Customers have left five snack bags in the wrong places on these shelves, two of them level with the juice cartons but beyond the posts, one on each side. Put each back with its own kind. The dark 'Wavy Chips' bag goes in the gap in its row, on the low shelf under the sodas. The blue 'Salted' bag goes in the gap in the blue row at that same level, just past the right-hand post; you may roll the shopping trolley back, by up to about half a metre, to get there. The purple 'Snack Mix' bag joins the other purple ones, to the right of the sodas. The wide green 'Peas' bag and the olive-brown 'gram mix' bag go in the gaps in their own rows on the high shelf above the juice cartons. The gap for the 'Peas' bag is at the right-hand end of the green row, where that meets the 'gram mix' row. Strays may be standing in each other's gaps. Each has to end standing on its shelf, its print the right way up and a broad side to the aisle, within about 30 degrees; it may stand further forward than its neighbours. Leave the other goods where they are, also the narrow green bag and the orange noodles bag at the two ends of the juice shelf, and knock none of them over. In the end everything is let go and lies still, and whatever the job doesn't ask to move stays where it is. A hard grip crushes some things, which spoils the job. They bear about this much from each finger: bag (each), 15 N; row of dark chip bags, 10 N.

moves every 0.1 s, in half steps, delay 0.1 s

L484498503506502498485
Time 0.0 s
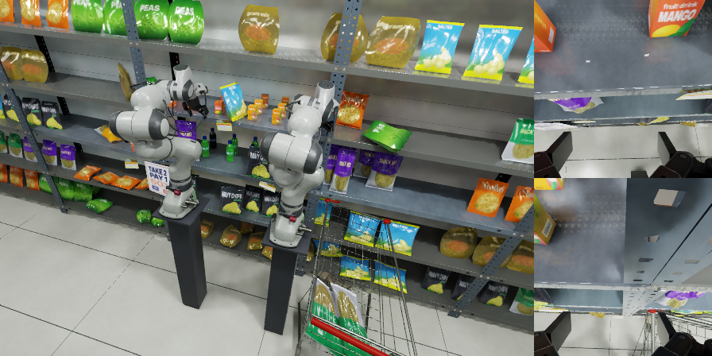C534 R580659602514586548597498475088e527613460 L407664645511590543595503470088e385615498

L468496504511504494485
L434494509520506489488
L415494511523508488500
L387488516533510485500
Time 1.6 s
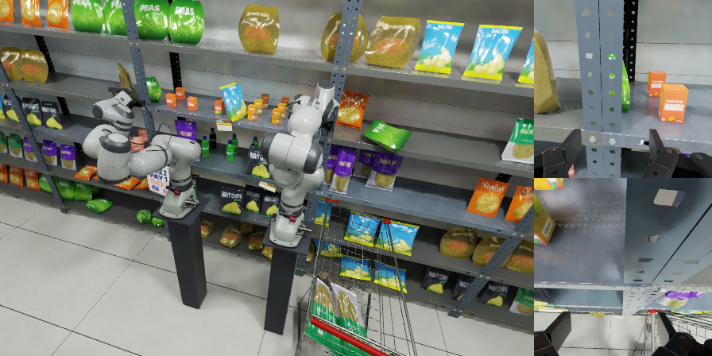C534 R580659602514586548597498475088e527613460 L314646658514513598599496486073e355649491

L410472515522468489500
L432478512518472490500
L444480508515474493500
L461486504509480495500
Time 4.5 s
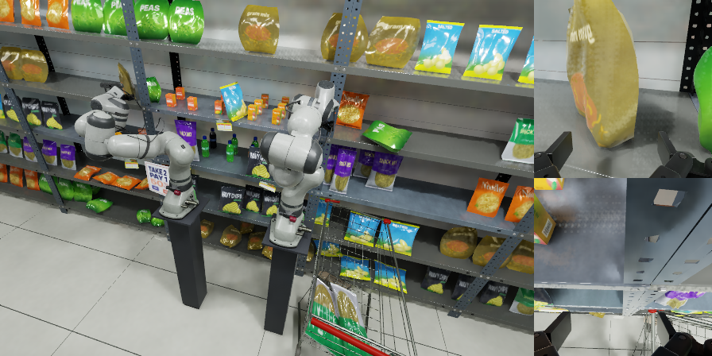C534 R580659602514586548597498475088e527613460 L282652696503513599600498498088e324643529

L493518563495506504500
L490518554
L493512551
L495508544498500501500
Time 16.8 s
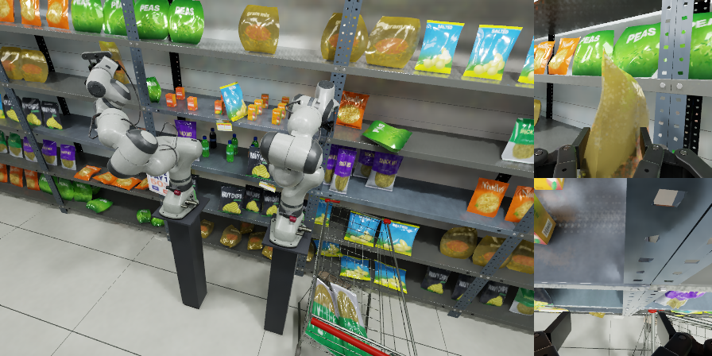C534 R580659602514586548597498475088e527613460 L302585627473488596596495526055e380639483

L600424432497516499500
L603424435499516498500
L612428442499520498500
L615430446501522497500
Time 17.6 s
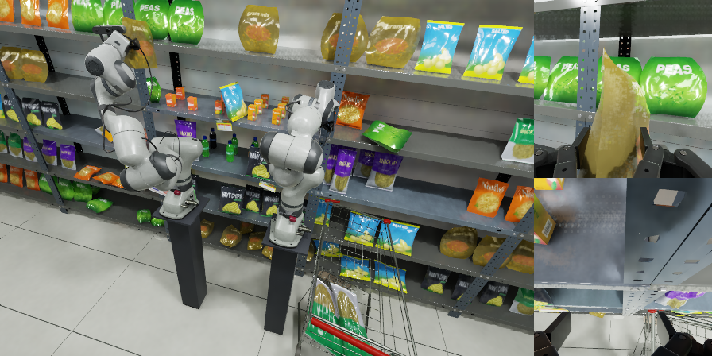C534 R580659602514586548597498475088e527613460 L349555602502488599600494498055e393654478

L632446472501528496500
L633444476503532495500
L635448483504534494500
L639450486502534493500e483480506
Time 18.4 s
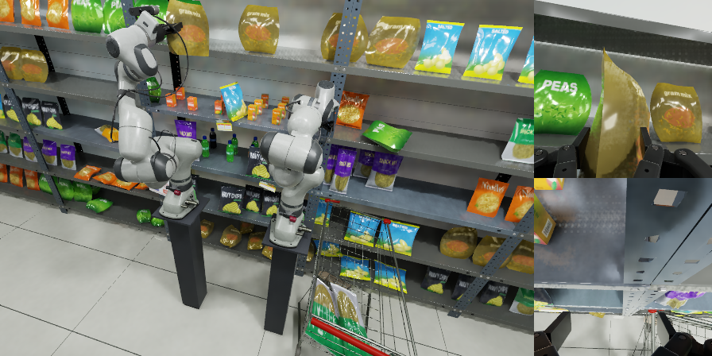C534 R580659602514586548597498475088e527613460 L407535594543484589589488455055e388649479

L642462508502536493500
L645466512502534493500
L644472516502534493500
L642472517503536495500
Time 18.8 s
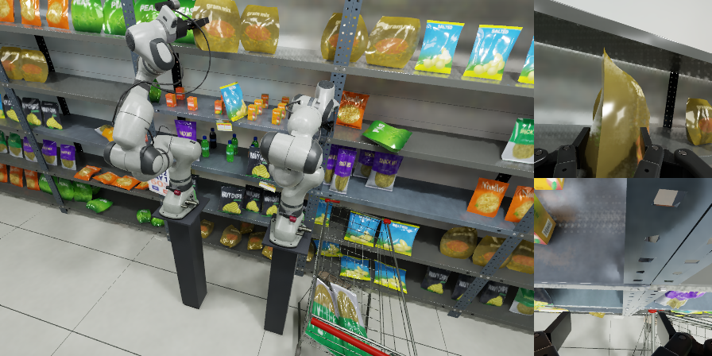C534 R580659602514586548597498475088e527613460 L437529595564482575574486434055e378639484

L643476520504536494500
L642478523503536495500
L643484527503536495500
L642484527503536495500
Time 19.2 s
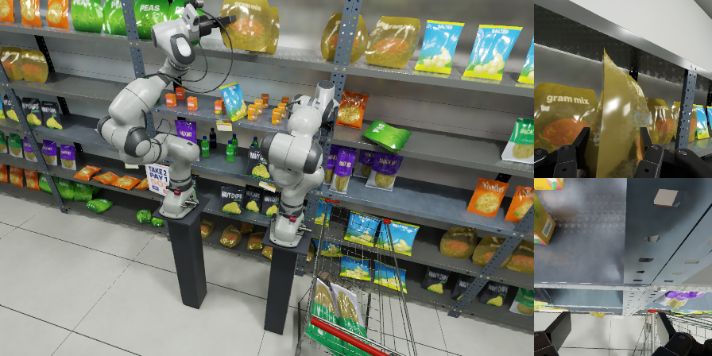C534 R580659602514586548597498475088e527613460 L468526599580480556554485417055e369621498

L641488534503536495500
L642492536503536495500
L637496539503534497500
L633498541503534497500
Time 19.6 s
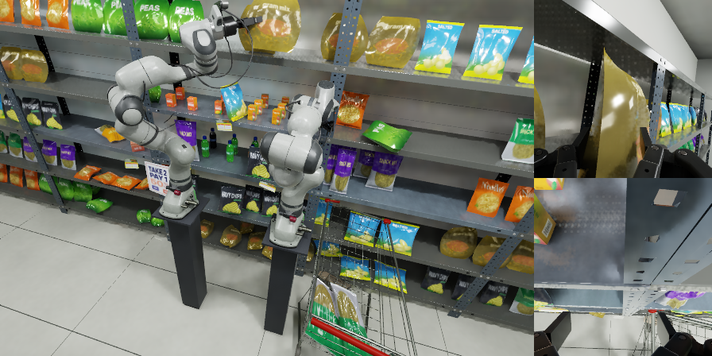C534 R580659602514586548597498475088e527613460 L498526605592478534531486406055e364601526

L605500546501526497500e535452653
L583500549501520497500
L555508572502512499500
L544510595502506499500
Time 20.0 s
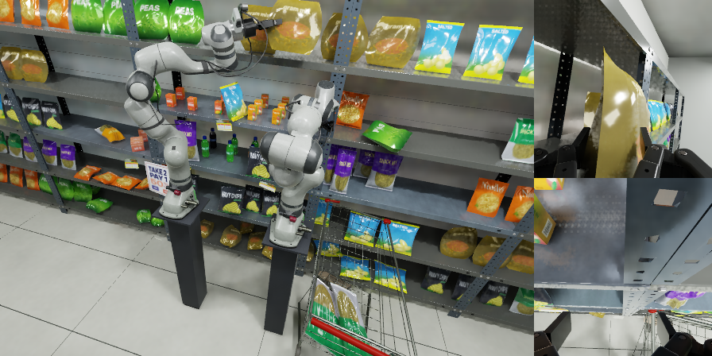C534 R580659602514586548597498475088e527613460 L519527614596477517514487402055e371591554

L530518599
L529524581
L516528549
L508524531499502498500
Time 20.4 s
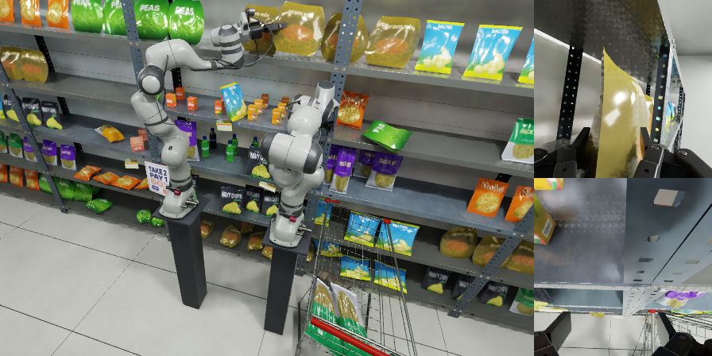C534 R580659602514586548597498475088e527613460 L525532632596478516513488402055e378589563

L504518511
L503518510
L502518508
L501518508
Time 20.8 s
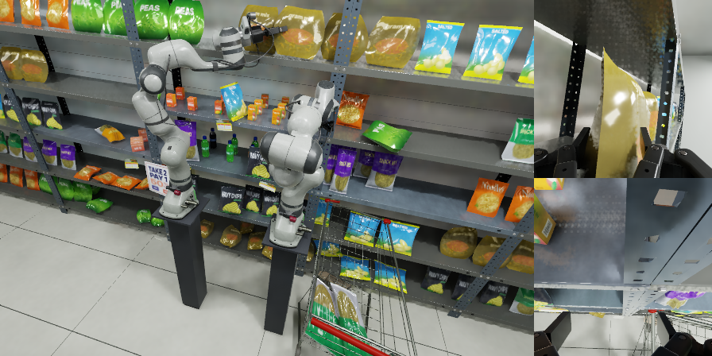C534 R580659602514586548597498475088e527613460 L526536635596477515512488402055e379589565

L500512506
L501506504
hold
hold
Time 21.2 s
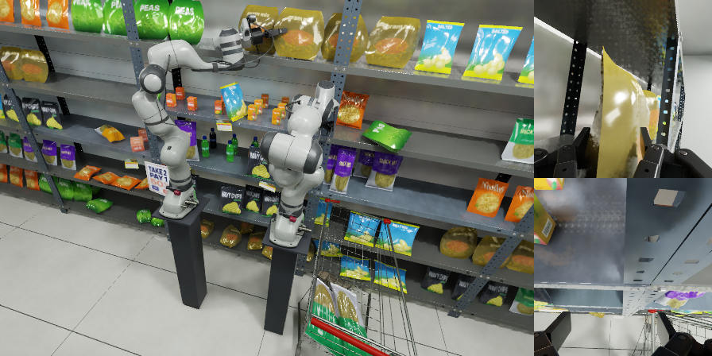C534 R580659602514586548597498475088e527613460 L526537636596477515512488402055e378589565

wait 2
L501502502498500501519
L501500502500500500519
L501500502500500500517
L501500502500500500508
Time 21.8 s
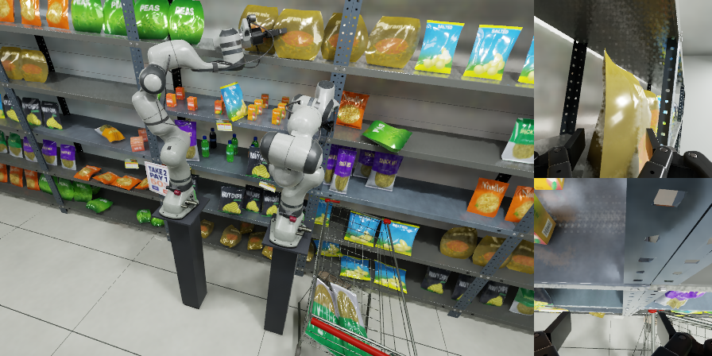C534 R580659602514586548597498475088e527613460 L526538636596477515512487402070e378589565

hold
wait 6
L479500494
L458500488
L424502474
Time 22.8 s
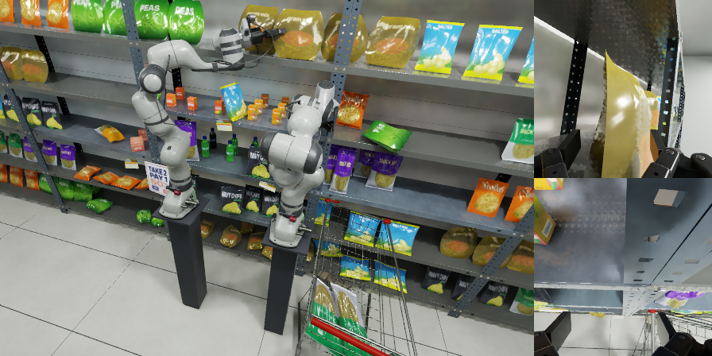C534 R580659602514586548597498475088e527613460 L524537636596477515512487402074e376590565

L407506465
L412508443
L423508426
L445514423501496504514
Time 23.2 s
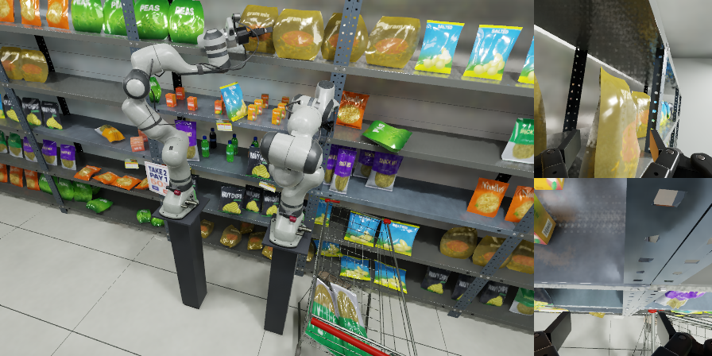C534 R580659602514586548597498475088e527613460 L507537627596476514511487401074e361595560

L454520435501494504514
L464542455502490506511
L467560469504484507500
L458596480504476513500
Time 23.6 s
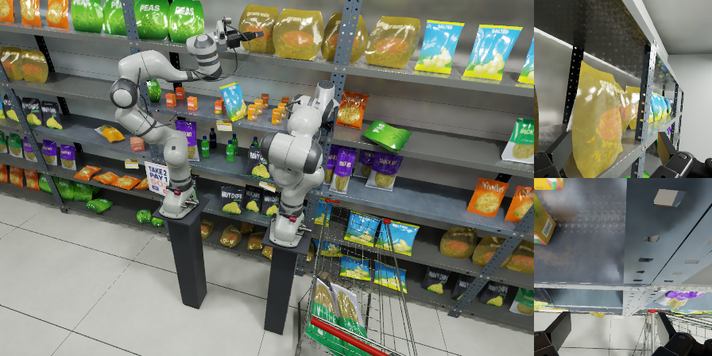C534 R580659602514586548597498475088e527613460 L498542616596479519517489402088e351601549

L444618484503470516500
L422634494496466520500
L410634500492466521500
L399630514483468525500
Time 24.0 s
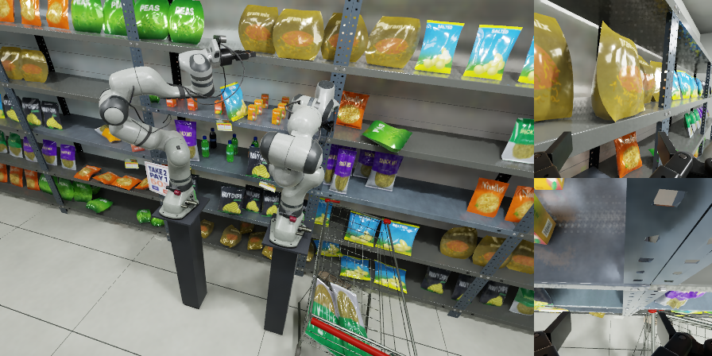C534 R580659602514586548597498475088e527613460 L486565614592489539538492408088e347612529

L393626520476472523500
L393616527472474518500e567616364
L395616532469474514500
L404616540466472513500
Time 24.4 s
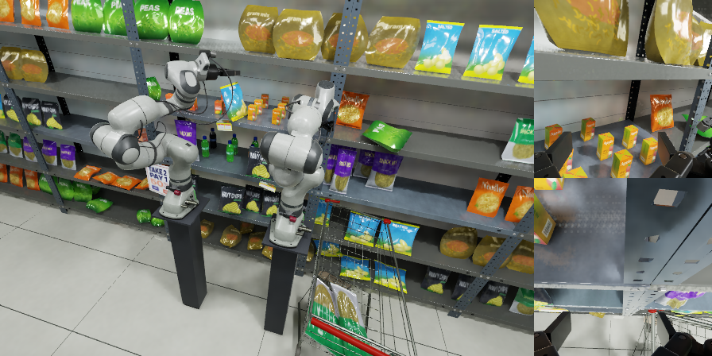C534 R580659602514586548597498475088e527613460 L465591619582510557558482420088e360634494

L406612541464472512500
L426600537467474509500
L439592533470478506500
L459576524478482503500
